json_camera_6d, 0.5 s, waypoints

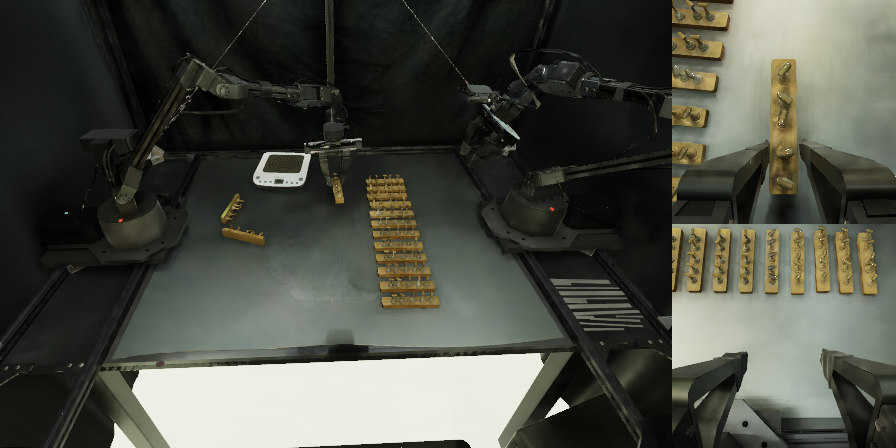R 319 -163 894, -57 65 50, -3 -63 78, 54. L 0 -112 993, 7 99 9, -99 8 -8, 22. Camera 588, -1 -79 -62
{"right": {"position": [0.319, -0.163, 0.894], "rotation": [-0.821, -0.430, -0.374, -0.028, -0.626, 0.780], "gripper": 0.054}, "left": {"position": [0.000, -0.112, 0.993], "rotation": [0.085, 0.079, -0.993, -0.994, 0.079, -0.079], "gripper": 0.022}}

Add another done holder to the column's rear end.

{"right": {"position": [0.319, -0.163, 0.894], "rotation": [-0.821, -0.431, -0.376, -0.029, -0.626, 0.780], "gripper": 0.054}, "left": {"position": [0.046, -0.144, 1.033], "rotation": [0.524, -0.044, -0.851, -0.770, 0.404, -0.495], "gripper": 0.000}}
